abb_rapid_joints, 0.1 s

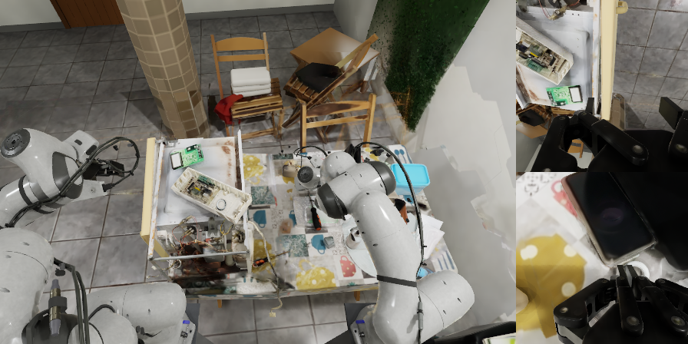R joints 26 67 -18 -93 -55 166 -64, 658 -267 18, 36 -36 -86, -70 -72 2, 9. L joints 7 -39 21 -151 0 131 15, 387 514 526, 36 -8 -93, -14 98 -14, 89. Camera -137 34 1319, 56 1 -83, 0 -100 -1
T_ROB_R: MoveAbsJ [26.2,66.9,-18.1,-93.0,-54.8,166.3,-63.7], vmax, fine, tool0;
T_ROB_R: g_MoveTo 8.6;
T_ROB_L: MoveAbsJ [6.8,-39.5,21.4,-151.4,-0.1,131.0,14.5], vmax, fine, tool0;
T_ROB_L: g_MoveTo 88.6;

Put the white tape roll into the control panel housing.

T_ROB_R: MoveAbsJ [27.1,64.2,-18.1,-96.0,-55.1,166.7,-63.2], vmax, fine, tool0;
T_ROB_R: g_MoveTo 0.2;
T_ROB_L: g_MoveTo 88.8;
